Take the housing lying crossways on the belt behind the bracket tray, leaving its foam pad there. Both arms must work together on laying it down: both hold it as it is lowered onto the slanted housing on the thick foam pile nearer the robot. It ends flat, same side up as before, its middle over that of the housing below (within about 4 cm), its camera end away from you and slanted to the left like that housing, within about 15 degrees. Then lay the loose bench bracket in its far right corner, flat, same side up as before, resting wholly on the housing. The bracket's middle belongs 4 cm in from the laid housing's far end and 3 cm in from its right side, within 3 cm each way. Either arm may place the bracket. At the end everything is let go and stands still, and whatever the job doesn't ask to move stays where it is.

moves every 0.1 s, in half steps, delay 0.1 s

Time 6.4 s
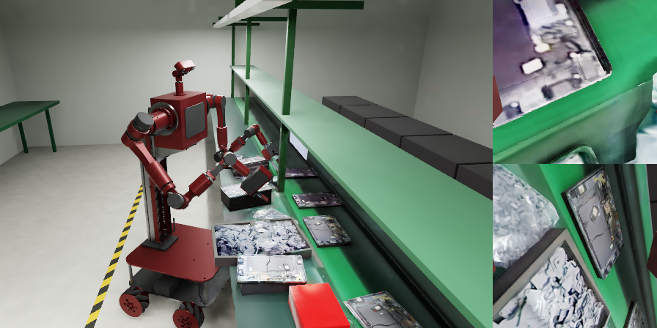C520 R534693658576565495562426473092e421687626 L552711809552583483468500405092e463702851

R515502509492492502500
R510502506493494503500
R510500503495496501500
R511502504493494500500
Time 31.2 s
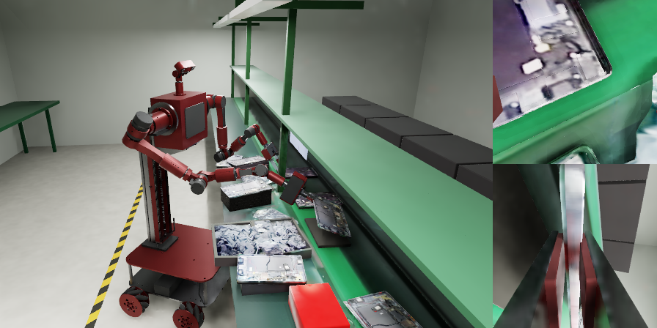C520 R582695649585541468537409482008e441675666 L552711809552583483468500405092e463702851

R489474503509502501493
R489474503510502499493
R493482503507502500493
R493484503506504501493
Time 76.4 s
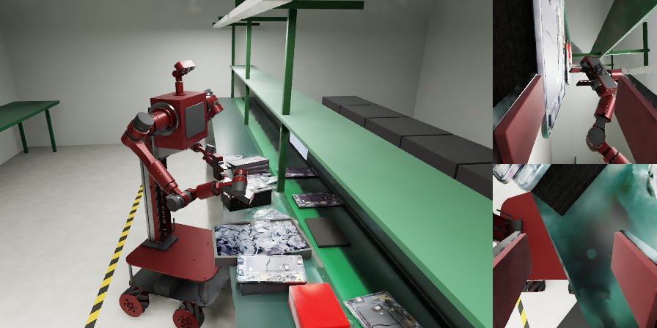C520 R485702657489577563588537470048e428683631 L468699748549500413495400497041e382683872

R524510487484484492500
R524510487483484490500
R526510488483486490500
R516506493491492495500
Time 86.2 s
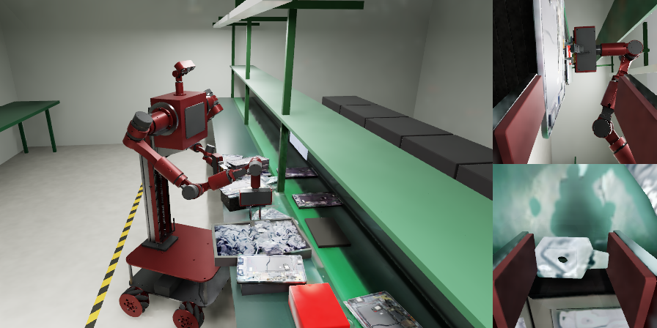C520 R509720648500600500599500513041e438677637 L468699748549500413495400497041e382683872

R501478503
R501478505
R500474507
R501472505
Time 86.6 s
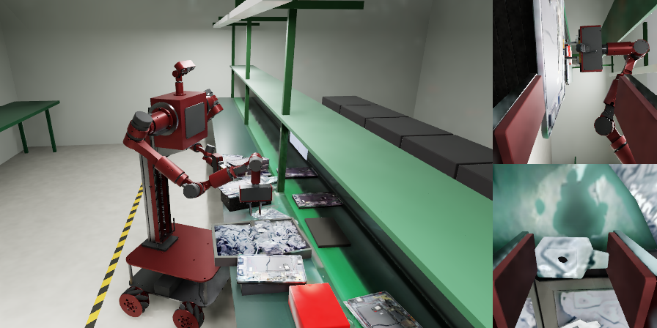C520 R509715649500600500599500513041e440675637 L468699748549500413495400497041e382683872

R501472505e511492516
R502472508e510492518
R501472510
R500472507
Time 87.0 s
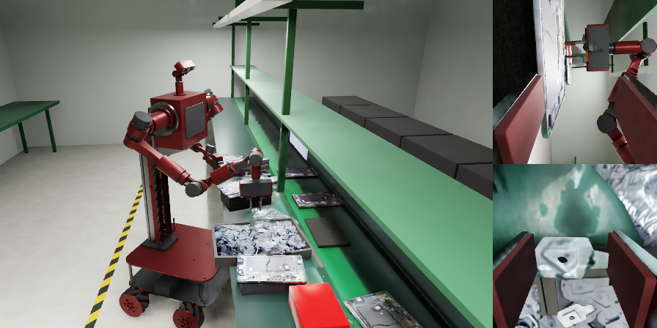C520 R509709650500600500599500513041e442673639 L468699748549500413495400497041e382683872

R501472505
R503478514
R503482523
R502484524
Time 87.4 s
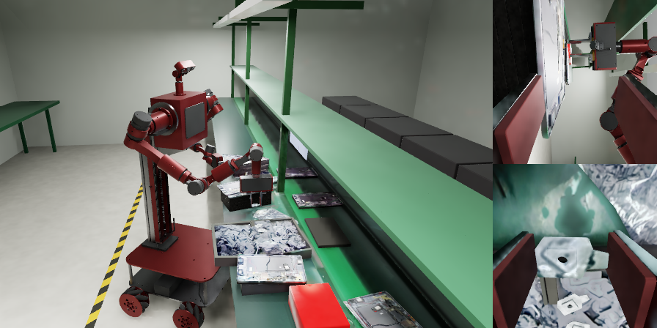C520 R510704653500600500599500513041e444671641 L468699748549500413495400497041e382683872

R502484524
R502484524e506498529
R503484525e506498532
R503486525
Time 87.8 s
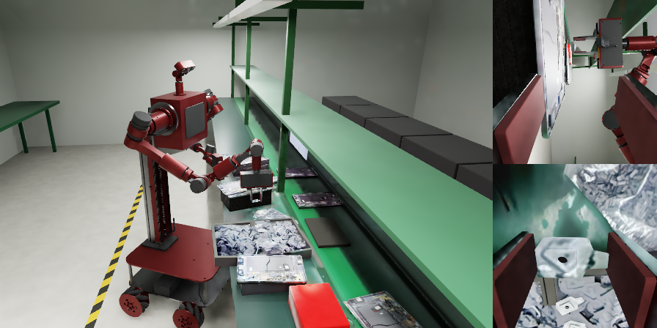C520 R511700658500600500599500513041e446670645 L468699748549500413495400497041e382683872

R503486523499500497490
R502490524
R502496527500500500504
R503498530
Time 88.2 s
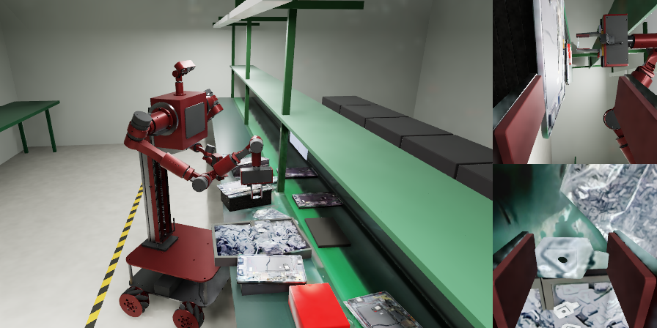C520 R511699663501600500599499513040e447669649 L468699748549500413495400497041e382683872

R503498530501500498490
R501498529
R502498527498500499504e501500533
R504496528e502498536
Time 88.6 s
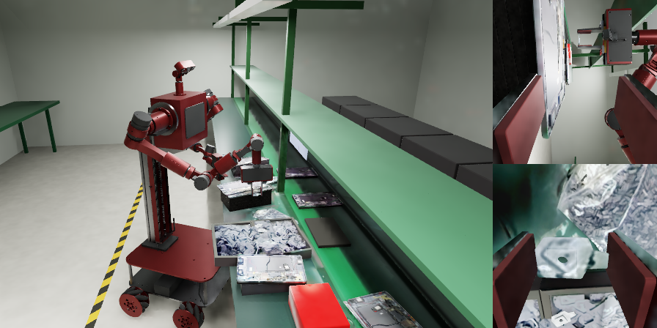C520 R512698669502600499599498513040e448669653 L468699748549500413495400497041e382683872

R502496532500500500490
R500498519
R501500517501500498504
R503500523
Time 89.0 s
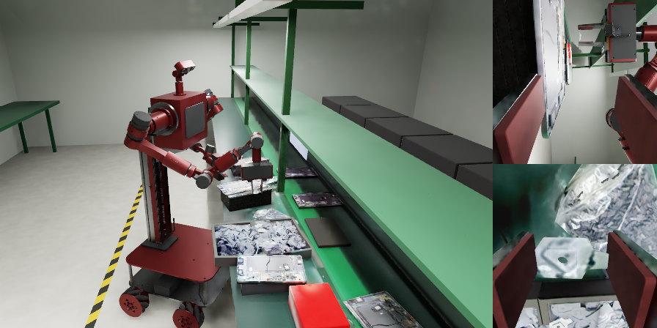C520 R512697673502600499599498513040e448668658 L468699748549500413495400497041e382683872

R503498530500500500490
R503498530
R503498530498500499504
R503498530e498498534
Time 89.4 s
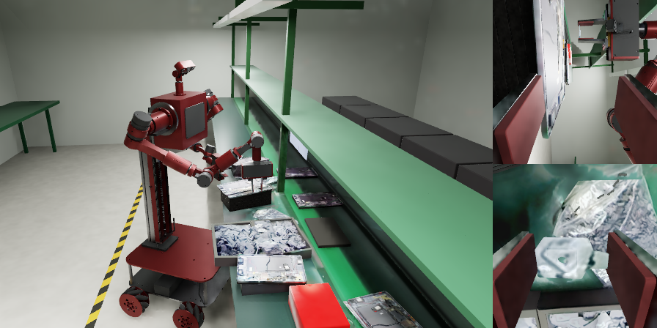C520 R512697680502600499599498513040e448668662 L468699748549500413495400497041e382683872

R503498530501500498490e498498534
R503498530
R501498517500500500504
R501498517
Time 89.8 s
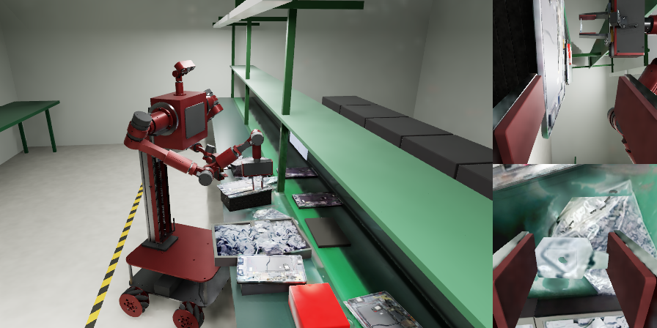C520 R513697685503600499599497513040e448667667 L468699748549500413495400497041e382683872

R502498524498500499490
R503498530
R503498530501500498504
R501498529
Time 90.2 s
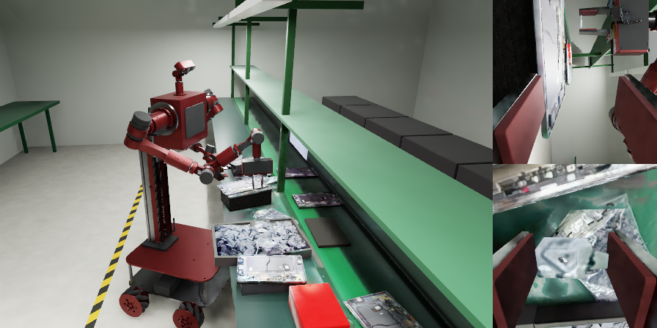C520 R513696690504600499599496513040e448666671 L468699748549500413495400497041e382683872

R501498529500500500490e497494533
R503498530e497492536
R502498532500500500504
R501498517
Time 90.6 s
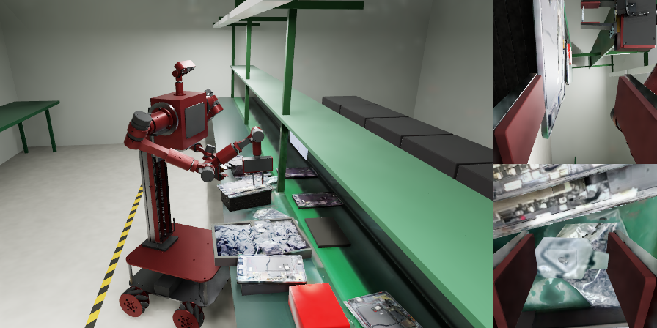C520 R514696696504600499599496513040e448665676 L468699748549500413495400497041e382683872

R501498517499500497490
R502498524
R502498527500500500504
R503498525
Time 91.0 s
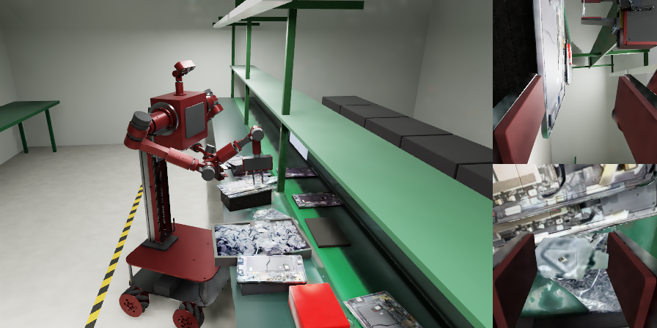C520 R514696700505600499599495513040e448664679 L468699748549500413495400497041e382683872

R503498523500500500490
R502498520e493494526
R501498517500500500504e493496526
R500498519
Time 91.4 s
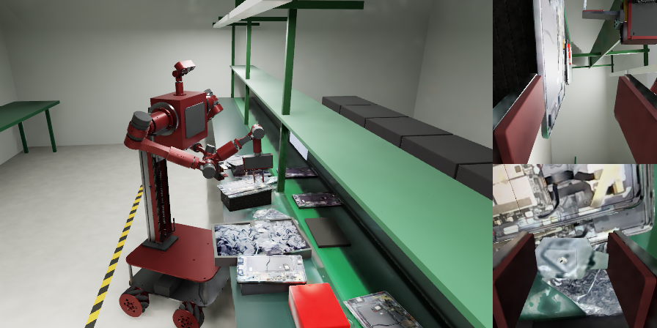C520 R515695705505600498599495513040e448662683 L468699748549500413495400497041e382683872

R501500514499500497490
R501500514
R502500513500500500504
R500498507
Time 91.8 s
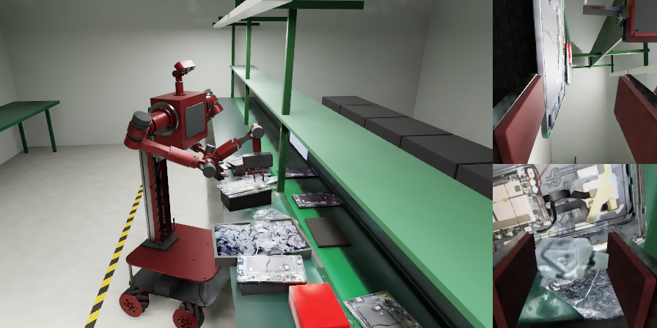C520 R515695708506600498599495514040e447661686 L468699748549500413495400497041e382683872

R500500507500500500490
R502500508
R501498510500500500504e495496520
R500498507e495496520
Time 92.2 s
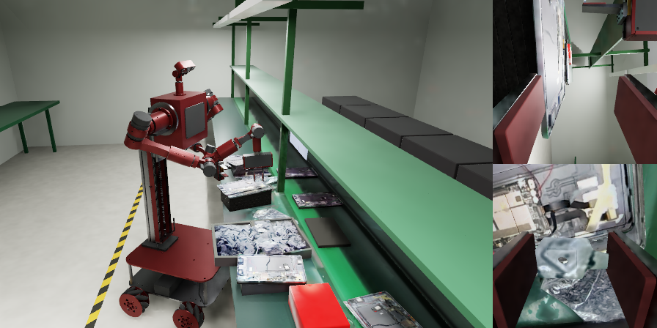C520 R516695709506600498599494513040e447661687 L468699748549500413495400497041e382683872

R499500509500500500490
R500500507
R500500507500500500504
R500500507
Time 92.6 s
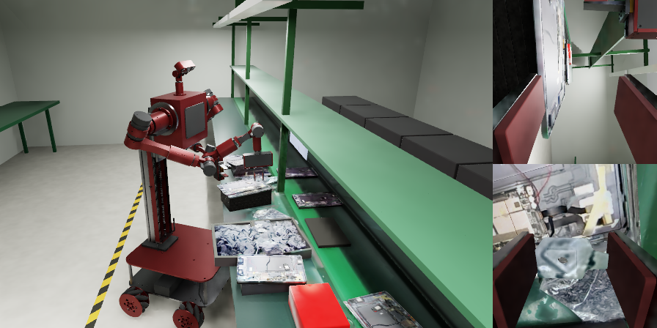C520 R516695710506600498599494514040e447660689 L468699748549500413495400497041e382683872

R500500504500500500490
R500500504
R501500505500500500504e495496516
R500498507e494496517
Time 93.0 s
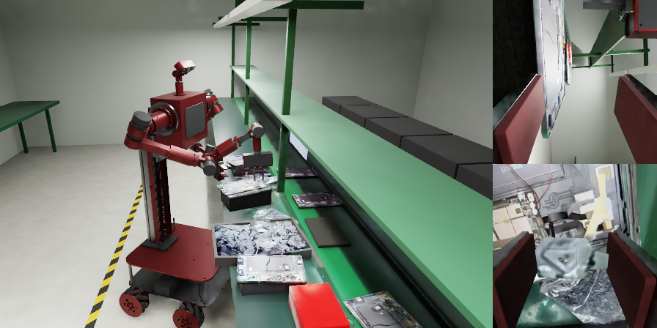C520 R516695711506600498599494514040e447660690 L468699748549500413495400497041e382683872

R499500509500502500490
R500500507
R500500504500500500504
hold
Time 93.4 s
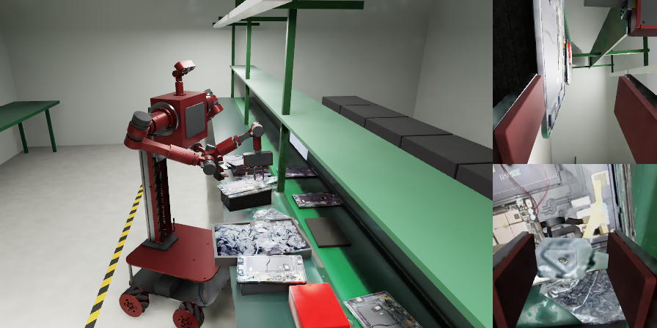C520 R516695713506600498599494513040e446659692 L468699748549500413495400497041e382683872

R500500500500500500490
hold
R500500500500500500504
R501508503
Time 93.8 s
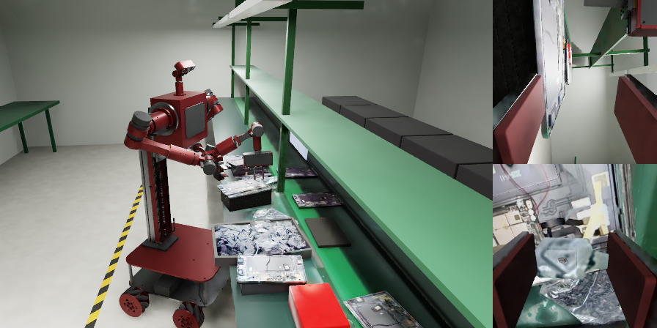C520 R516695713506600498599494513040e446659692 L468699748549500413495400497041e382683872

R502516504500500500490
R502518504
R502516504500500500504
R501514503
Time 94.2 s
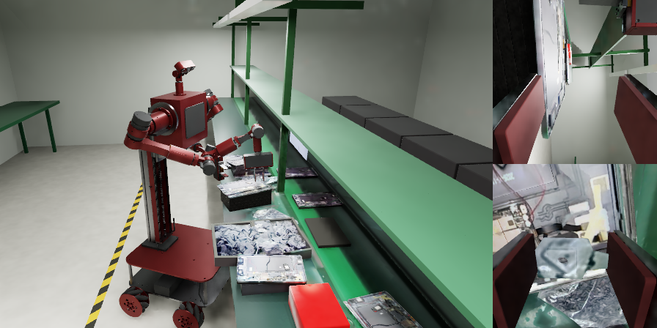C520 R516698713506600498599494513040e445660693 L468699748549500413495400497041e382683872

R501510503501500498490
R501510503
R502510501500500500504
R502510501
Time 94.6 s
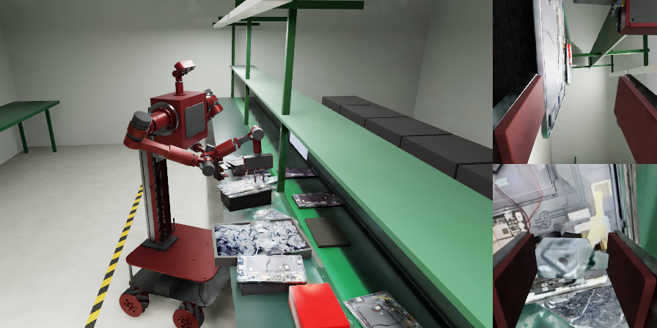C520 R516700714507600498599493514040e444661693 L468699748549500413495400497041e382683872

R502508501500500500490e494498513
R500508500e492500514
R498508503502500501504
R499506502
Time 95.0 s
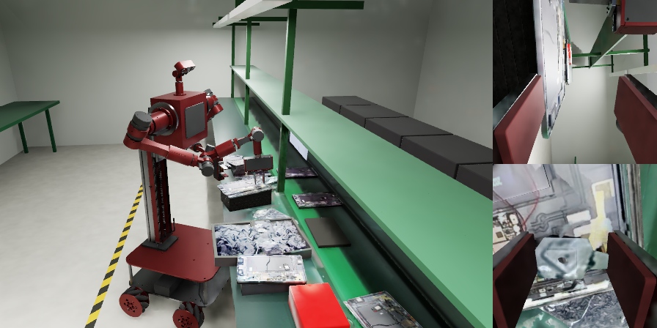C520 R517702714507600498599493513040e444661694 L468699748549500413495400497041e382683872

R502506501500500500490
R502506501
R500504500500500500504
R500504500
